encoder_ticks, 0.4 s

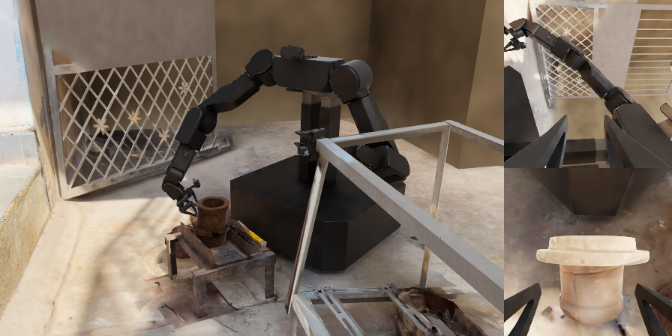R joints -38 38 96 -33 48 19 -72, 374 -387 111, -49 46 -74, 69 73 0, 98. L joints -7 -27 10 127 126 29 -79, 349 142 542, -2 -100 6, 1 6 100, 37. Torso joints 303. Base. Camera 1589 1047 989, -70 -63 -34, -67 74 0
1613,2479,3146,1674,2598,2265,1225,98,1970,1744,2156,3490,3482,2382,1149,37,303,0,0,2048

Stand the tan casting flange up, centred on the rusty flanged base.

1623,2470,3152,1681,2566,2254,1240,99,1970,1744,2156,3490,3482,2382,1150,38,303,0,0,2048
